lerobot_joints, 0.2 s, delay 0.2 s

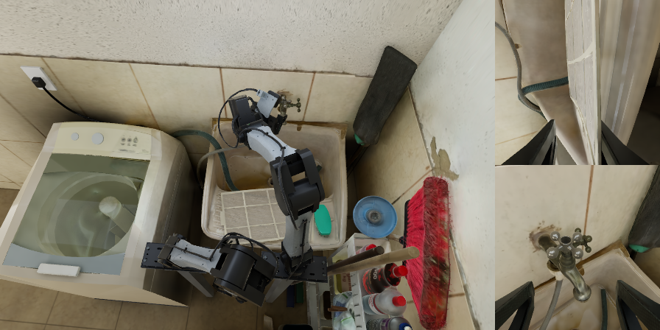R joints 28 106 76 -13 57 33, 470 -102 366, 75 -56 -37, -57 -82 8, 71. L joints -109 140 31 -8 -64 -31, 101 15 81, 91 -10 -39, -39 0 -92, 34. Camera -184 -47 1126, 50 3 -87, 8 -100 1
{"right_j1.pos": 28.3, "right_j2.pos": 105.7, "right_j3.pos": 76.0, "right_j4.pos": -12.6, "right_j5.pos": 57.4, "right_j6.pos": 32.7, "right_grip.pos": 73, "left_j1.pos": -108.5, "left_j2.pos": 139.8, "left_j3.pos": 31.0, "left_j4.pos": -7.7, "left_j5.pos": -64.0, "left_j6.pos": -31.4, "left_grip.pos": 35}

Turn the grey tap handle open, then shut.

{"right_j1.pos": 29.1, "right_j2.pos": 104.8, "right_j3.pos": 78.0, "right_j4.pos": -11.0, "right_j5.pos": 58.8, "right_j6.pos": 32.9, "right_grip.pos": 73, "left_j1.pos": -108.5, "left_j2.pos": 139.8, "left_j3.pos": 31.0, "left_j4.pos": -7.7, "left_j5.pos": -64.0, "left_j6.pos": -31.4, "left_grip.pos": 35}
